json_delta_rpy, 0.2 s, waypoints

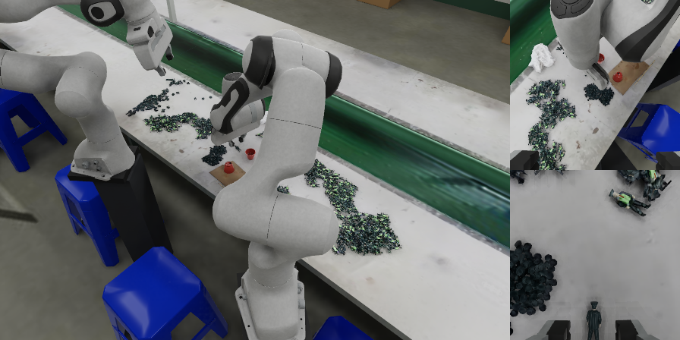R 362 101 36, -1 2 -100, 98 -21 -1, 30. L 212 237 376, 17 -20 -96, -80 -60 -1, 78. Camera -339 -629 941, 51 46 -73, 67 -74 -1

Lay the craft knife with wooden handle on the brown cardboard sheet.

{"right": {"position": {"x": 21.8, "y": -29.1, "z": 32.1}, "rotation": {"roll": -1.1, "pitch": -0.3, "yaw": -1.9}}, "left": {"position": {"x": 0.1, "y": 0.0, "z": 0.0}}}
